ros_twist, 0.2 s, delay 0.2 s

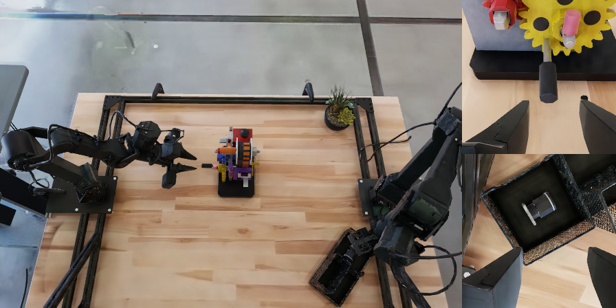R -160 -346 169, -12 6 -99, -37 92 11, 39. L 94 144 72, -1 -87 -50, -100 1 0, 29. Camera -300 14 1030, 41 1 -91, 1 -100 0

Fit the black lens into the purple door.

right_twist: {linear: {x: -0.011, y: 0.007, z: -0.039}, angular: {x: 0.00, y: -0.12, z: 0.70}}
right_gripper: {position: 0.040}
left_twist: {linear: {x: 0.000, y: 0.000, z: 0.000}, angular: {x: 0.00, y: 0.00, z: 0.00}}
left_gripper: {position: 0.030}
